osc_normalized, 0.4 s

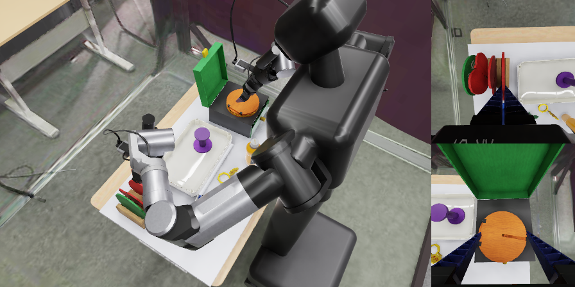R 338 -261 162, 53 3 -85, 6 -100 0, 103. L 424 257 167, 28 -1 -96, -1 -100 0, 6. Camera -57 585 1182, 29 -47 -84, -85 -53 0

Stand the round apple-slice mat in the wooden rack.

[0.000, 0.000, 0.000, 0.000, 0.000, 0.000, -0.99, 0.001, -0.001, -0.073, 0.000, -0.002, 0.000, 1.00]
